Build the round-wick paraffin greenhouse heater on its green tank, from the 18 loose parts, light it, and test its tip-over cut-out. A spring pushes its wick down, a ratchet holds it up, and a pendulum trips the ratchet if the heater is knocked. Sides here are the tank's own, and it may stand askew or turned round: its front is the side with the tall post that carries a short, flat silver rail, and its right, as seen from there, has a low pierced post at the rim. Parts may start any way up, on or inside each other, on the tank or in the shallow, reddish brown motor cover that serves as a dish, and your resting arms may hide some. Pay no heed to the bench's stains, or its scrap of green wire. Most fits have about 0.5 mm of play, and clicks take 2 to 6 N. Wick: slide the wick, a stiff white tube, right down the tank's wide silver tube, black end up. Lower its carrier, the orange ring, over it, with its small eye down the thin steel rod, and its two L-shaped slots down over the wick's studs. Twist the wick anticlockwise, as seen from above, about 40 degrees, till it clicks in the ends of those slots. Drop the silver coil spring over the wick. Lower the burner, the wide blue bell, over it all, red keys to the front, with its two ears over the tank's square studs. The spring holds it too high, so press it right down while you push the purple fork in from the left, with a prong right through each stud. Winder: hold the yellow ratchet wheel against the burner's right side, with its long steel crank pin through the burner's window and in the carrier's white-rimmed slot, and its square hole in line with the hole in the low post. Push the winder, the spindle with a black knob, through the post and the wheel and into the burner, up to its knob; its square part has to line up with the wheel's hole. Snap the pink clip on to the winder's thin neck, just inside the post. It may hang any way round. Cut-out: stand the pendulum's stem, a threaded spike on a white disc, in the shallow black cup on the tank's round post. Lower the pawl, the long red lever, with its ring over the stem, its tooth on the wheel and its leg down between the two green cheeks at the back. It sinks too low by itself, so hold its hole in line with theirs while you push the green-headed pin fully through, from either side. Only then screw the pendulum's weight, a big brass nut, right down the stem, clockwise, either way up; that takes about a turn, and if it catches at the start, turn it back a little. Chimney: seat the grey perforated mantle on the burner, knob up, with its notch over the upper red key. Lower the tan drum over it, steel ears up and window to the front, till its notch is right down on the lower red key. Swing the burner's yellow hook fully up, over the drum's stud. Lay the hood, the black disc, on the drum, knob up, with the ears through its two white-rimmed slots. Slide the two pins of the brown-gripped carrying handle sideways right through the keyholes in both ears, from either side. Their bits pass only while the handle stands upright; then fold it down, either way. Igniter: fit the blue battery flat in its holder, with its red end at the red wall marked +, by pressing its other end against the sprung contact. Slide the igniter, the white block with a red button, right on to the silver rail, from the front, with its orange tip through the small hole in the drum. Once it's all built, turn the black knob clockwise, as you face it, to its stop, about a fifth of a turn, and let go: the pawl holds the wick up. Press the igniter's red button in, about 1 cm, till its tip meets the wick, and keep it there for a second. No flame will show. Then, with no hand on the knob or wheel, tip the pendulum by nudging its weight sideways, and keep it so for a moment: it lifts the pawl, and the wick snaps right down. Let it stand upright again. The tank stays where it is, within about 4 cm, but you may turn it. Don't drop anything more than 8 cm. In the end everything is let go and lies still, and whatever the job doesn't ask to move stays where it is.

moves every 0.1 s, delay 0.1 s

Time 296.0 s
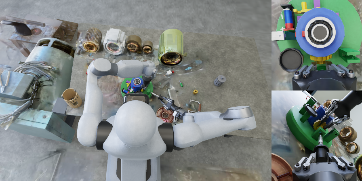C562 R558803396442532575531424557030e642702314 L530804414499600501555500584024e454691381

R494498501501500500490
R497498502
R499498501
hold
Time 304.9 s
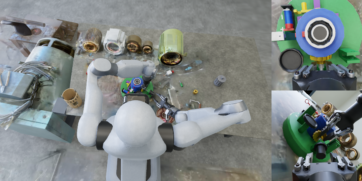C562 R545799399443531576531422555048e639704323 L529804414499600501554500584024e453691381

hold
L500500500500500500519
L500500500500500500519
L500500500500500500516
hold
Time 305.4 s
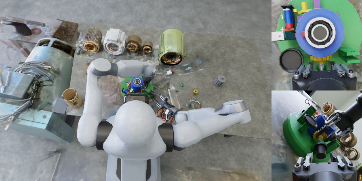C562 R545799398443531576531422555048e639704323 L529804414499600501554500584039e453691381

hold
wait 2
L500477500
L500455500
L501464503
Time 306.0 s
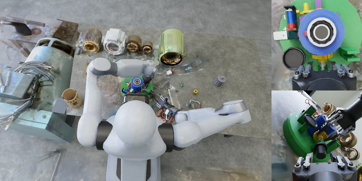C562 R545799398443531576531422555048e639704323 L529799413499600500555500584042e453689381

L500488502
L498501498
hold
hold
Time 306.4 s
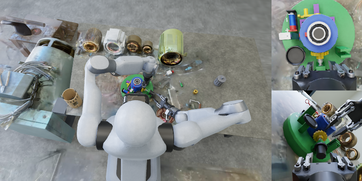C562 R545799398443531576531422555048e640704322 L530792414499600501555499584042e452684380

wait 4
R504501496494498499479
R508501491489496499479
R511496494490497499486
R510497494493498499500
